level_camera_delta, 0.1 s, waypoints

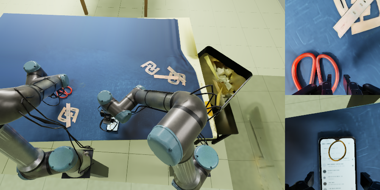R -192 1033 390, 0 100 0, -99 0 16, 87. L -619 1020 576, 0 100 0, -59 0 -81, 26. Camera 1059, 0 87 49, 100 0 0

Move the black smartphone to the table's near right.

R496510502500496500500 L500500500499501500499
